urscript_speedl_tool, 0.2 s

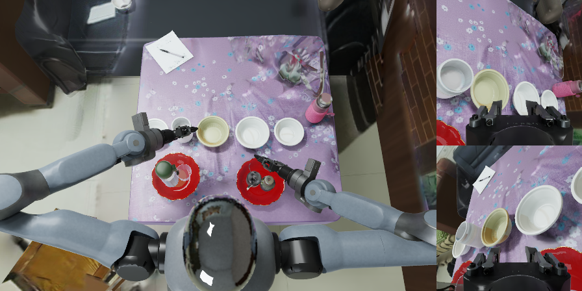R 163 1180 336, -58 57 58, 71 70 4, 41. L -97 1086 412, 56 70 43, 77 -64 3, 41. Camera 1330, 0 95 31, 100 0 0

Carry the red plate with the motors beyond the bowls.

speedl(in_tool([-0.009, 0.124, -0.110, -0.03, 0.17, -0.03]), a=5) # right
rq_move(152) # right
speedl(in_tool([-0.199, 0.053, 0.126, -0.03, -0.11, -0.04]), a=5) # left
rq_move(151) # left
